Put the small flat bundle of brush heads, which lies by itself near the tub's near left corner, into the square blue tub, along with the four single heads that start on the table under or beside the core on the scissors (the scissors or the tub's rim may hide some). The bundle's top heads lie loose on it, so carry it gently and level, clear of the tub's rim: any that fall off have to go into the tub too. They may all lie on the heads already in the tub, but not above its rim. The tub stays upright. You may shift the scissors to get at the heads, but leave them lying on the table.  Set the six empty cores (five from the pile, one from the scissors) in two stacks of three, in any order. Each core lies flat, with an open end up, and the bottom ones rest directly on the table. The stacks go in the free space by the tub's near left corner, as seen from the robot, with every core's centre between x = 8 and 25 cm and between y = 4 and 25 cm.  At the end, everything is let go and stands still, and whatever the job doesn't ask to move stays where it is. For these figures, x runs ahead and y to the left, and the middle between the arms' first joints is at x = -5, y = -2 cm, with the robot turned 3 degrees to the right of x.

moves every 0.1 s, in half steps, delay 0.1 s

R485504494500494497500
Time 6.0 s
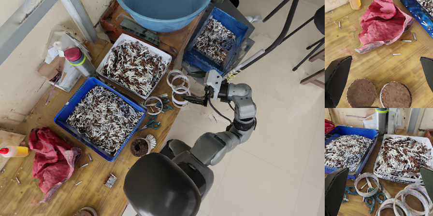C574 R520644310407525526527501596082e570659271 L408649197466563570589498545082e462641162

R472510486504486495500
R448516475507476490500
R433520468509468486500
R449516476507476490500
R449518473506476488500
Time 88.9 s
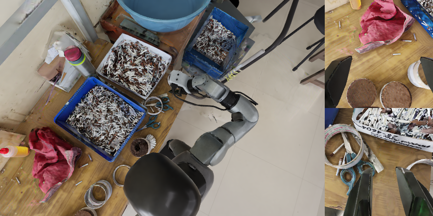C574 R510679322433572518525500597025e569644284 L408649197466563570589498546082e462641162

R533524527499506496500
R527520522
R521514514
R517514509
R516514508
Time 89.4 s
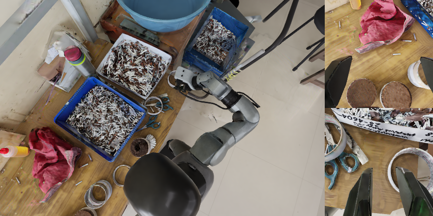C574 R515682327434572520528499596025e570644283 L408649197466563570589498546082e462641162

R516516508
R515516506
R516516505
R515514506
R515512506
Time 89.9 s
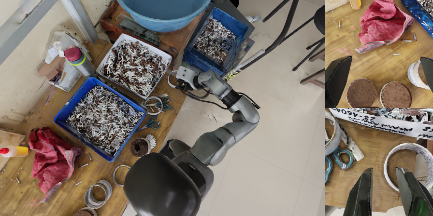C574 R517685328434572520528499596025e570644283 L408649197466563570589498546082e462641162

R512510503
R508506501
R506506501
R507506500
R507506500
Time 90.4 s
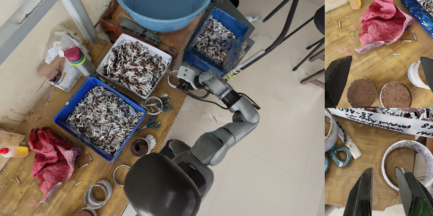C574 R518686329434573520529500596025e570645283 L408649197466563570589498546082e462641162

R504502499
hold
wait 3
R489512506
R480524510
R470542513
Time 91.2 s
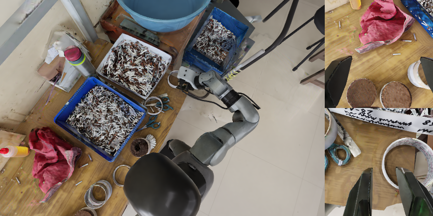C574 R518687329435573519529500596025e570645283 L408649197466563570589498546082e462641162

R468554514
R475556509
R484552505
R493532500499502498474
R496516501499502498474
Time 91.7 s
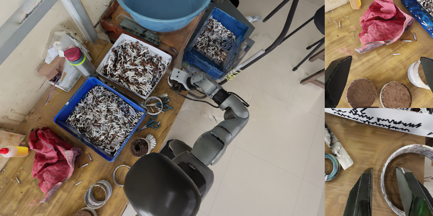C574 R512696332435573520529500596019e565650286 L408649197466563570589498546082e462641162

R497504500500500500487
R497502500500500500494
R496502498500500500494
R496502498500500500494
R499482498
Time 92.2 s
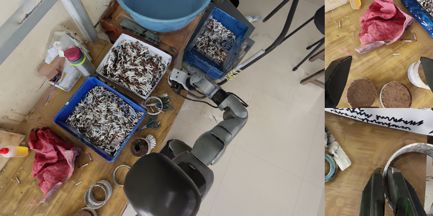C574 R512697332435574520530500596006e564650287 L408649197466563570589498546082e462641162

R499460498
R497434500
R490416500
R492440499
R493468498
